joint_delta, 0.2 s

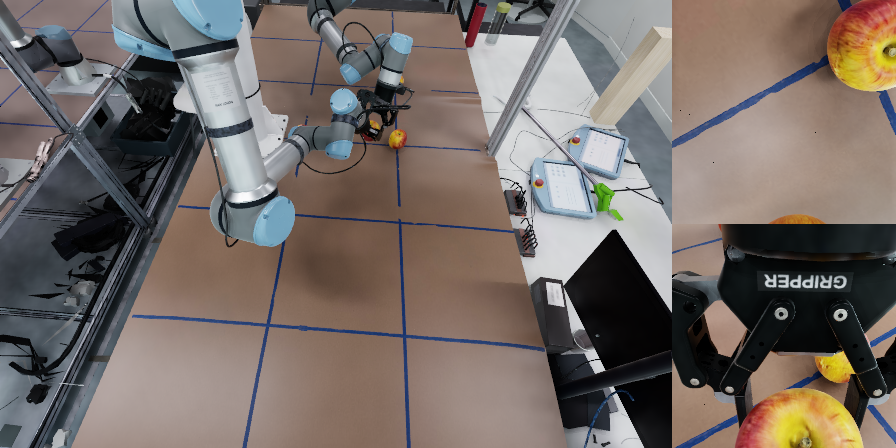R joints 32 -67 99 -45 103 18, 464 -104 129, 29 50 -82, 86 -51 0, 73. L joints -38 -148 -66 -114 -136 -133, 484 -72 130, -21 -35 -91, 86 -52 0, 71. Camera 399 -1114 996, -2 57 -82, 100 6 1

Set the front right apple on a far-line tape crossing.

R500500501498499501460 L500500500500500500460
